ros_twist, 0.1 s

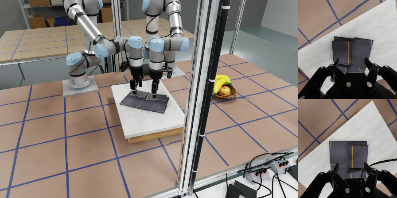R 447 -35 153, 0 1 -100, -77 64 0, 88. L 522 54 154, 0 0 -100, 87 -49 0, 88. Camera 1498 -334 815, -78 28 -55, 34 94 0

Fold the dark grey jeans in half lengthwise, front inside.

right_twist: {linear: {x: -0.002, y: -0.005, z: -0.025}, angular: {x: -0.02, y: 0.01, z: -0.02}}
right_gripper: {position: 0.047}
left_twist: {linear: {x: 0.004, y: -0.001, z: -0.022}, angular: {x: 0.00, y: 0.00, z: 0.00}}
left_gripper: {position: 0.048}
